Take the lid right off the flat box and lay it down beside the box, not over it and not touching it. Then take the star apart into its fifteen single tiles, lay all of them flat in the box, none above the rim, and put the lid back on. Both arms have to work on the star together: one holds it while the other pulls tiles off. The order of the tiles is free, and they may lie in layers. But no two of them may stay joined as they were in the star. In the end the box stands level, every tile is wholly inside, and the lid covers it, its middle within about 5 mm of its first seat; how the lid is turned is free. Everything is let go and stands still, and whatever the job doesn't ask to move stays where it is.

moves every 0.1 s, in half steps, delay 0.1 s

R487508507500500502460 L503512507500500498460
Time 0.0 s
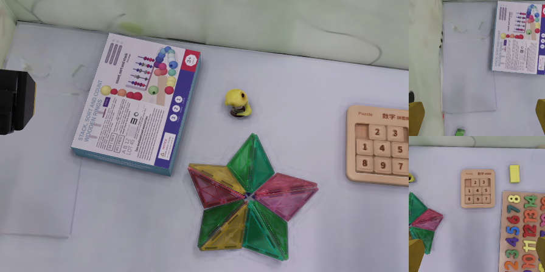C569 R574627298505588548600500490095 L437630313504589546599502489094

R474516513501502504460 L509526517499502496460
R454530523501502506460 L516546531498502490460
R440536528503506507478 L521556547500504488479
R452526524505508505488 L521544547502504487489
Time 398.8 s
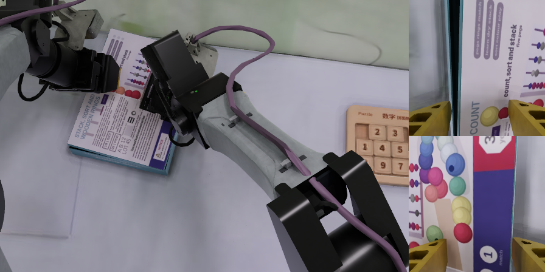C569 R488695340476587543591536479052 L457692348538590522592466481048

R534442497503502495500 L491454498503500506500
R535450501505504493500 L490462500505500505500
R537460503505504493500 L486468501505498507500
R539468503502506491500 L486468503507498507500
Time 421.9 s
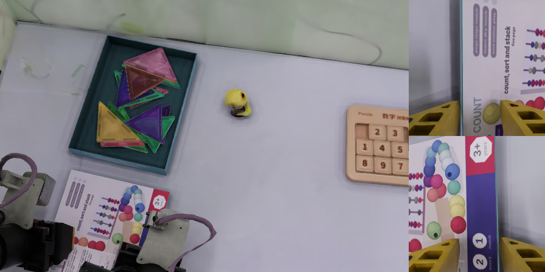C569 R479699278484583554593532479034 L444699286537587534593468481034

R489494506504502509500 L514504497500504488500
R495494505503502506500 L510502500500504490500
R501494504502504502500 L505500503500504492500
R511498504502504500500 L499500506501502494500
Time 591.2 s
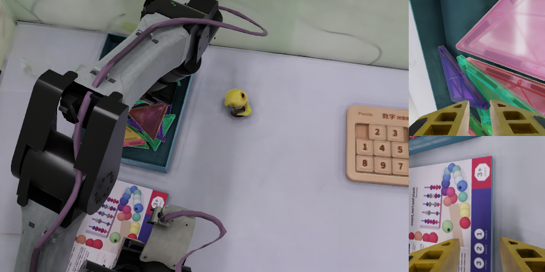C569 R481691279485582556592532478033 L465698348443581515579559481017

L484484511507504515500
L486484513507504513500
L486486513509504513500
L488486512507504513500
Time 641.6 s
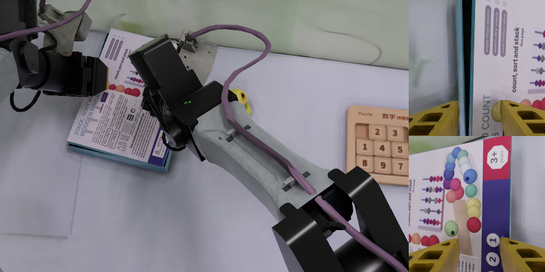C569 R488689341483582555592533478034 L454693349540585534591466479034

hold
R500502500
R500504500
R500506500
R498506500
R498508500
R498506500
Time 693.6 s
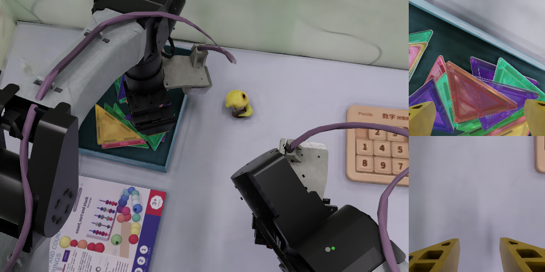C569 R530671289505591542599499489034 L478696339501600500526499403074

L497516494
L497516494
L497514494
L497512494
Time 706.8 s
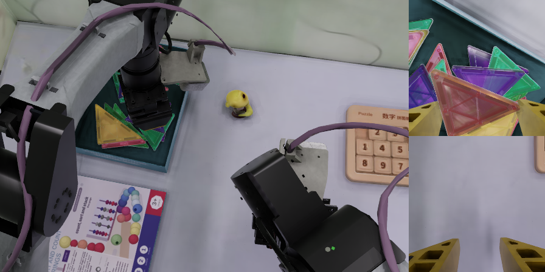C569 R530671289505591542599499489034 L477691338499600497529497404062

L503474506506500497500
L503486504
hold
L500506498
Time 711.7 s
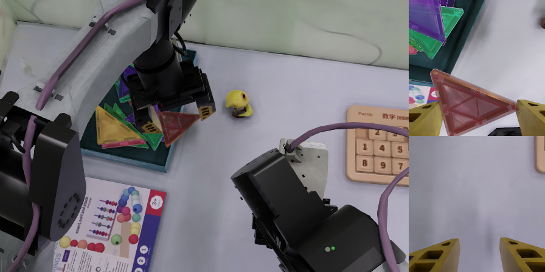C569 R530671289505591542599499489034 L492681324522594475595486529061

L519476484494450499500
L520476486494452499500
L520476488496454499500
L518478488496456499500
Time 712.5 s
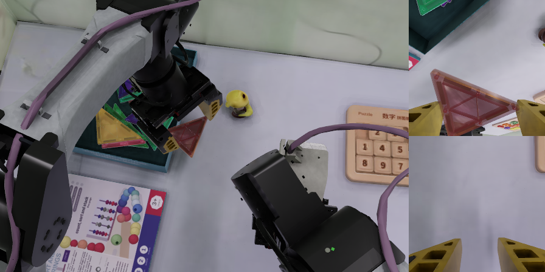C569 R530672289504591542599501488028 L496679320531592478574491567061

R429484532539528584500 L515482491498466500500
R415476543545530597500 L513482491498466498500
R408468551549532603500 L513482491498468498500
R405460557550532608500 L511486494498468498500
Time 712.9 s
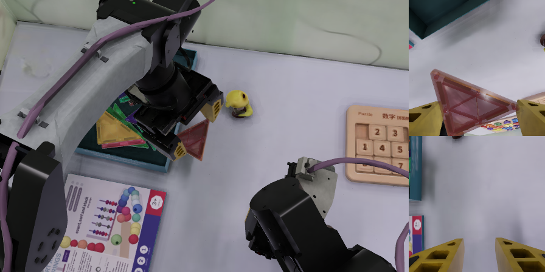C569 R523677290480579558588540476026 L498679318534592480560495580061

R402450560552532610500 L513488493498470498500
R412440562553530604500 L509488494500478498500
R425432564551528596500 L508484498502486498500
R450426557542522571500 L506482501504492499500
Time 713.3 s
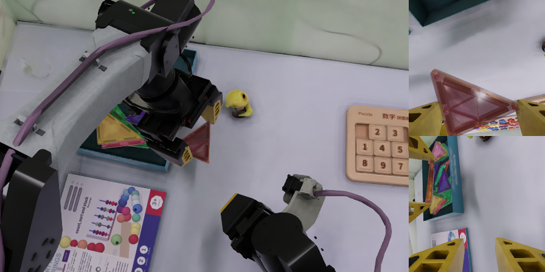C569 R512682294461556573561575474026 L499680317536591481551497586061

R468420545534514550500 L504482499506496499500
R478418533527508535500 L502482498
R486438521519504525500 L502482498
R491456514513502516500 L500484498
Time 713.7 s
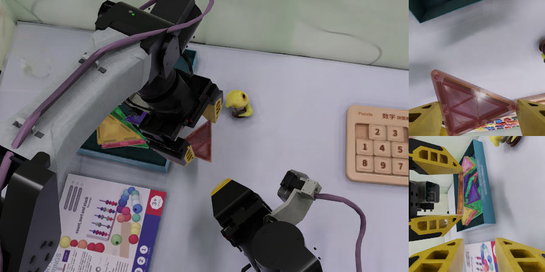C569 R509677298458543580547586479026 L499679318537591483549496587061

R492464512512502512500 L500492498
R494470509510502508500
R495478507507500507500
R496486503 L498504500
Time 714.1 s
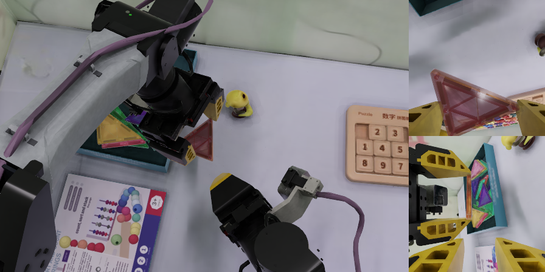C569 R509674299457537582542589482026 L500677317538591484549495587061

R498492500 L498504500
R498496500 L496504501
hold
hold
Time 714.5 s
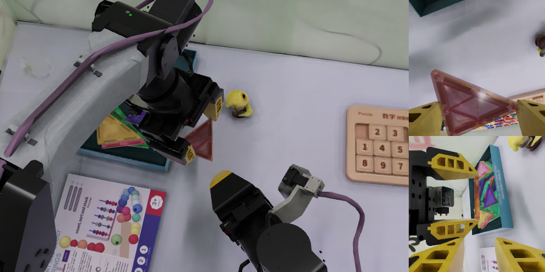C569 R508672299456535583541590484026 L499677317538591484549495587061

hold
hold
hold
R492506512500500498491
R486508523500500498491
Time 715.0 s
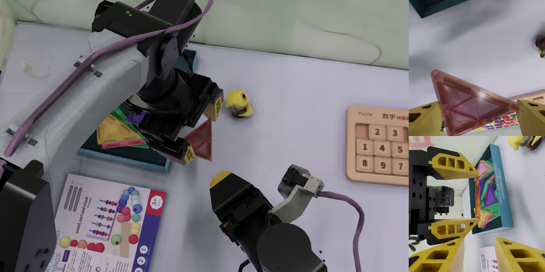C569 R508672299456535583541590484024 L499678317537591484549495587061

R486508521500500498495
R486502523
R488496523
R490498524
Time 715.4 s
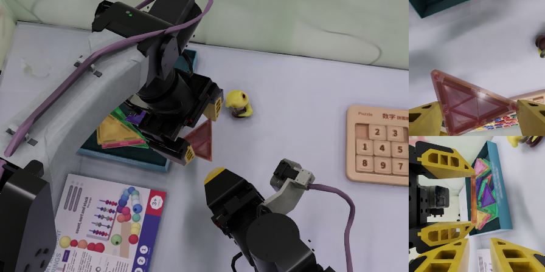C569 R506674302456537582542589482017 L499678317537591484549495587061

R492500522
R492500520
R491500518
R491500518
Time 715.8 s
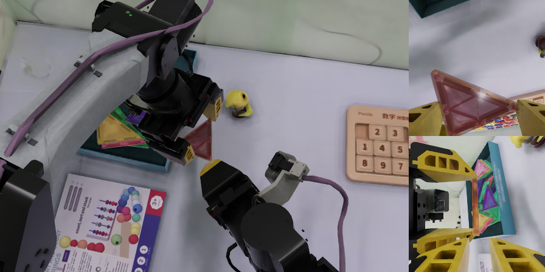C569 R504675305456537582541589482017 L499678317537591484549495587061

R493502518
R495502515
R498500511
R499498506
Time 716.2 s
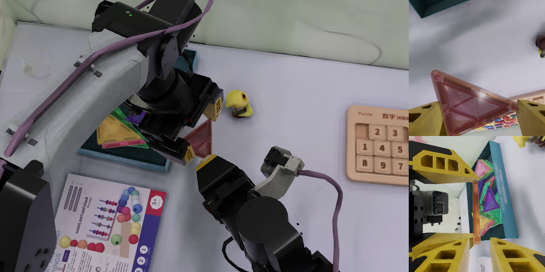C569 R503676307456537582541589482017 L499678317537591484549495587061

R499498504
R499498504
R501500504
hold
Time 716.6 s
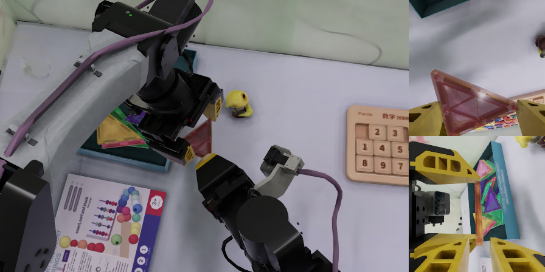C569 R503675307456536582541590483017 L499678317537591484549495587061

hold
hold
hold
hold
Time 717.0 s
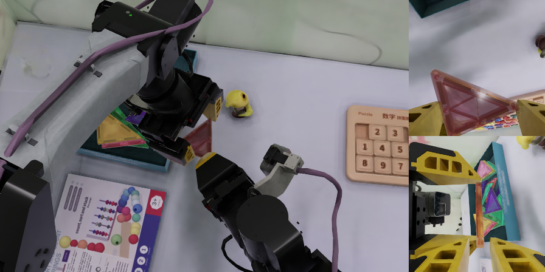C569 R503675308456535582541590484017 L499678317537591484549495587061

R501502504
R500504508
R498504511
R496502513
R496498509
R497496505
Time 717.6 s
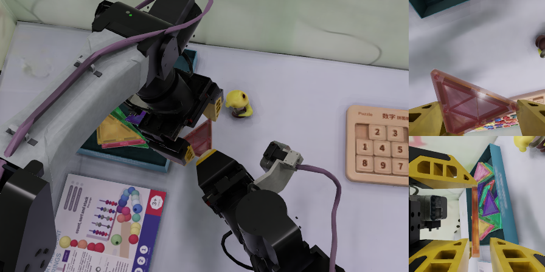C569 R503677309457536582542589483017 L499678317537591484549495587061

R498496500
hold
hold
R498496500500498502483
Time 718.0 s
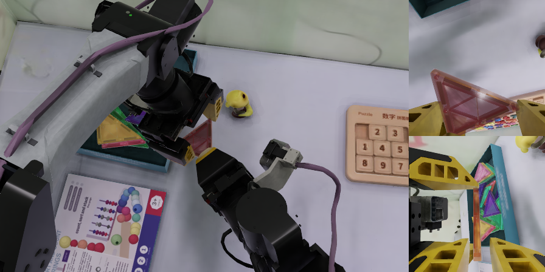C569 R503676310456536582542589483017 L499678317537591484549495587061

R498496500500500502483
R500498500500500500495
hold
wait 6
L500500500498500500514
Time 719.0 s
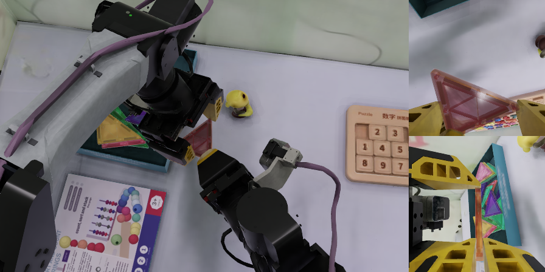C569 R503676310456535582541590484005 L499678317537591484549495587061

L500500500498500500510
L502500500500500500506
hold
hold
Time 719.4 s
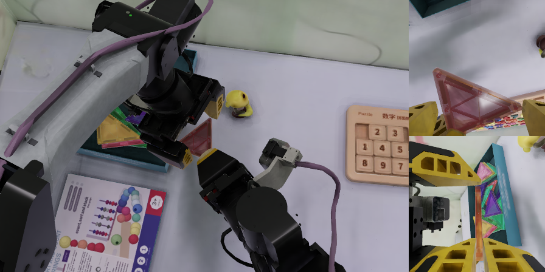C569 R503676310456536582541590483005 L499678317537591484549495587071

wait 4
L493486505
L485472509
L467466527504498509500
L445468543506494521500
L431498552508490531500
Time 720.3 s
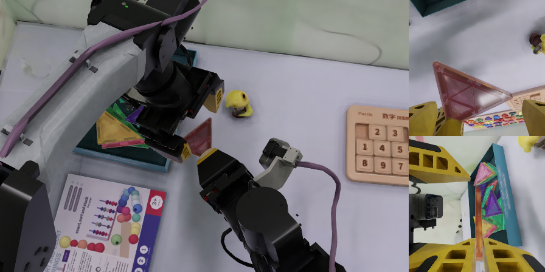C569 R503676310456535582541590484005 L498674320536592486549494587071

L424528551507488537500
L433542542507490537500
L438550547510490539500
L441546552513488536500
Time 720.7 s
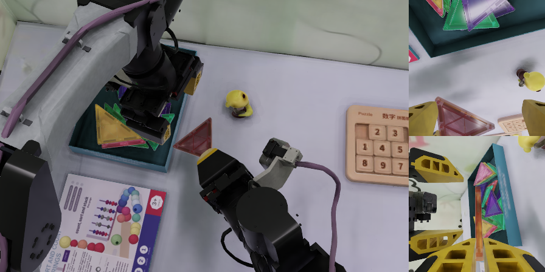C569 R503676310456535582541590484005 L489677327523597490545499589071

L444544558515488534500
L451540554516486529500
L460534546516488528500
L467528539514490522500
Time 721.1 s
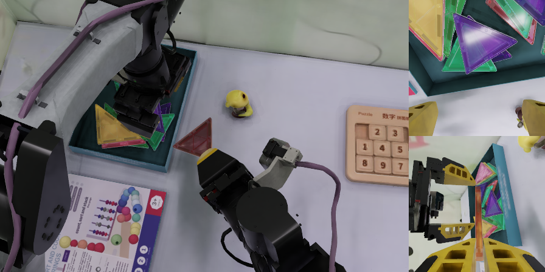C569 R503676310456535582541590484005 L483686333507600495542502591071

L472524532512490520500
L474522525509492517500
L479522516507492513500
L482522512504494509500
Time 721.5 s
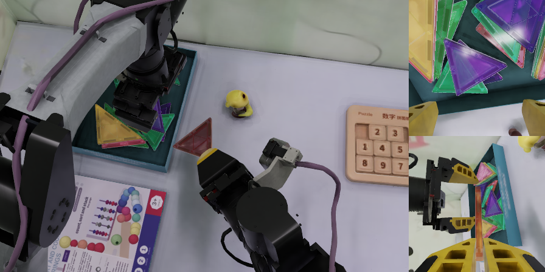C569 R503676310456535582541590484005 L481688337501600499540500592071

L483524507504494509500
L485526505502496508500
L484526503502496508500
L487520505501496506500
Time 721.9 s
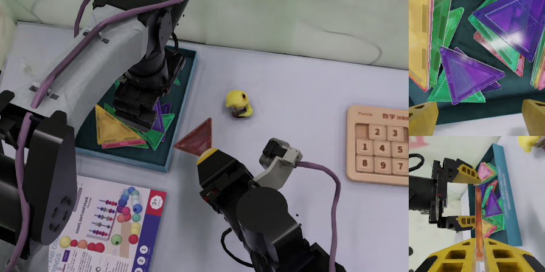C569 R503676310456535582541590484005 L480691337499600501539500592071

L486514503501496506500
L488510502501496506500
L486508501501496506500
L488508500499496506500
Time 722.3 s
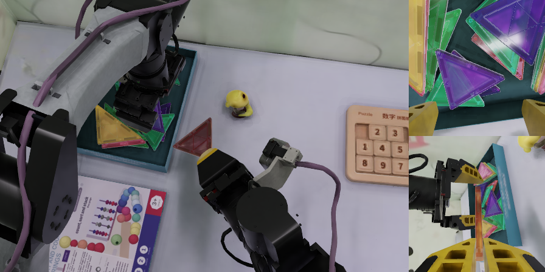C569 R503676310456535582541590484005 L480692338499600501539499592071

L488508500499496506500
L490506500499496504500
L492504500
L494502499
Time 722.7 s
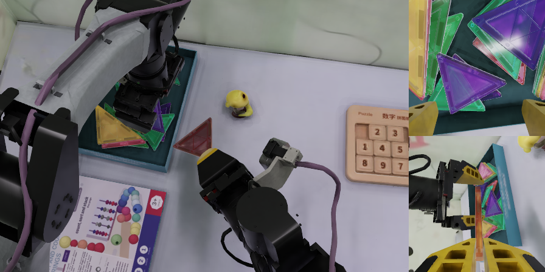C569 R503676310456535582541590484005 L479693338496600501538500593071

L496500499
hold
hold
hold
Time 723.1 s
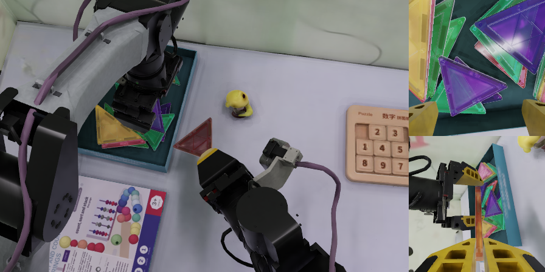C569 R503676310456536582541590483005 L478693338496600501537500593071

R502506500510490476495
R504512499521480451495
R506516497527470431496
R507520497531466421496
R509526496533462416496
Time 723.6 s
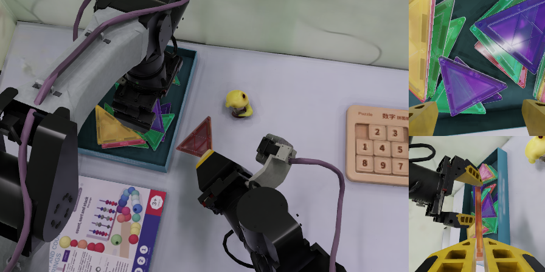C569 R504676310456536582560580497005 L478693338496600501537500593071

R507526495532458414496
R507528495532456412496
R505530493532454412496
R504528491532452412496
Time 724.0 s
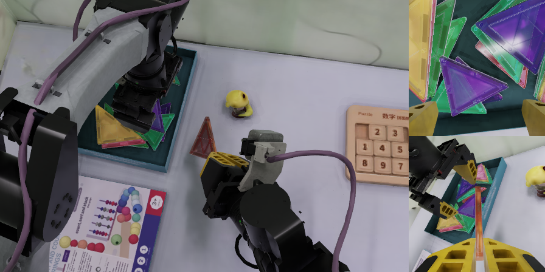C569 R505678310457539581585548521005 L478693338496600501537501593071

R504528491530452415495
R504530491530452415495
R504530491530450415495
R504530491531450417495
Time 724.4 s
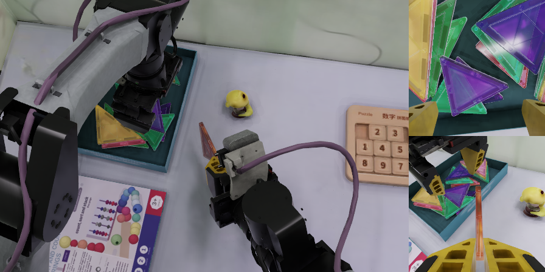C569 R506680310457543579588500547005 L478693338496600501537501593071

R506532491529448417495
R506532491529448417495
R506534491527446417495
R504534489527446417496
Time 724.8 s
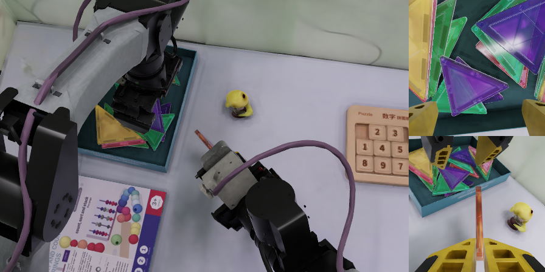C569 R508681310458546578571463560005 L478693338496600501537501593071

R502536489527444419496
R502534491527444421496
R502536491525442422495
R502538491525442422495
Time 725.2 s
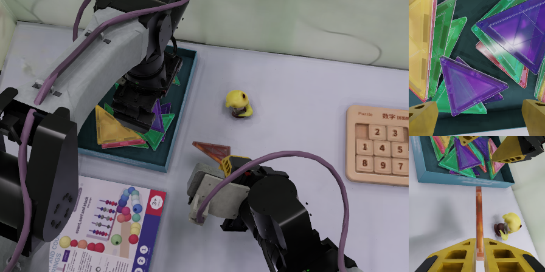C569 R508684309458550576529428563005 L478693338496600501537501593071

R500538490524440422495
R500540490522442426495
R500540490522446433496
R498544492513460453496
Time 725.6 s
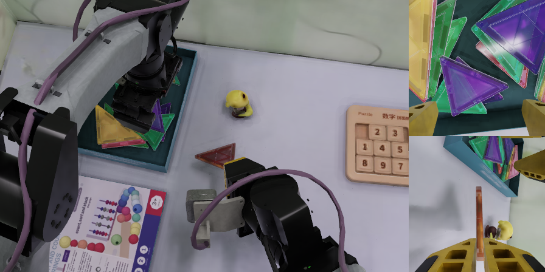C569 R509687308459555573484417554005 L478693338496600501537501593071

R498548492505474473496
R497536493500484488496
R495522495497490496496
R492506500498494502496
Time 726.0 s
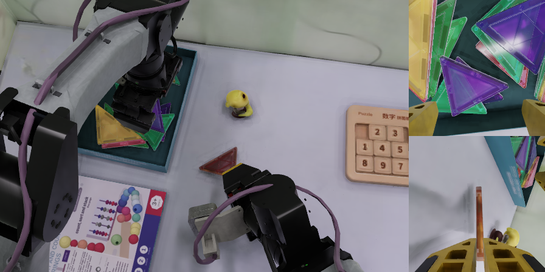C569 R510693307460558571468419549005 L478693338496600501537501593071

R492506500499496504496
R491508498496496503496
R493512495494496503496
R495512495494496503496
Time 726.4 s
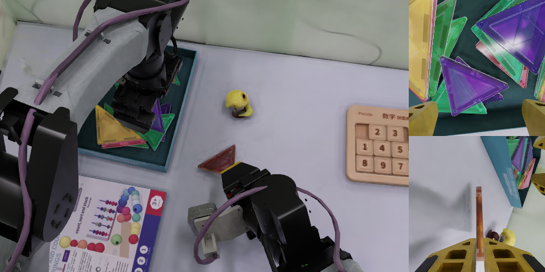C569 R509693308459557571468418548005 L478693338496600501537501593071

R495508497
hold
hold
hold
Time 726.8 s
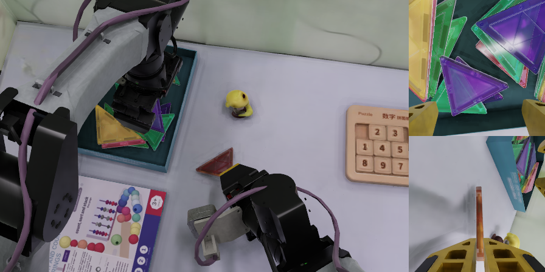C569 R509693307457558569468419548005 L478693338496600501537501593071

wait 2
R502504500
R502506500
R502510500
R502510500
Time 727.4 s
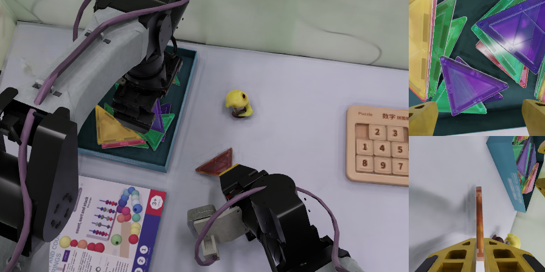C569 R509694307457558569468419549005 L478693338496600501537501593071

R502506500
R502502500
hold
hold
